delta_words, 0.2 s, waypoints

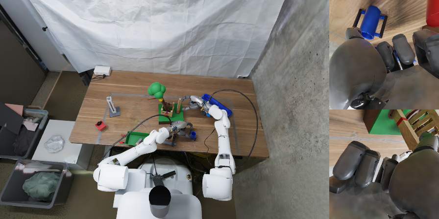R 161 1149 727, -74 67 -6, 6 -3 -100, 63, tips -38 -130 237, -35 -206 238, -7 -141 131, 15 -145 126, 32 -145 125. L 203 1216 542, 57 81 -14, 23 1 97, 55, tips -53 129 240, -52 193 240, -17 134 146, 1 139 144, 16 149 121. Camera 1299, 2 86 51, 100 -2 0

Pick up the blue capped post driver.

R right 0 tipaway 0 open 3t500499500i500501500m500500500l500500500 L right 3 up 1 near 2 tipaway 0 open 3t500500500i500500500
